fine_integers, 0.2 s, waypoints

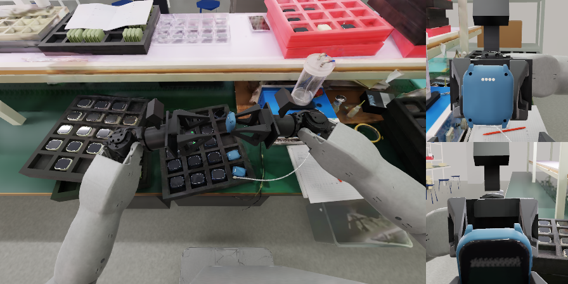R 427 13 262, -10 98 16, 100 10 0, 38. L 418 83 264, 10 -98 17, -99 -11 -1, 54. Base. Head 0 58. Camera 164 61 596, 54 1 -84, 0 -100 -1
42687,1251,26200,-10234,-11363,-12036,3750,41792,8264,26401,11495,-10444,13768,5379,0,0,0,0,10079

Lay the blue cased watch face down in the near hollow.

42687,1251,26200,-10260,-11393,-12005,3114,42293,6264,26901,11512,-10303,13725,5428,0,0,1,0,10064
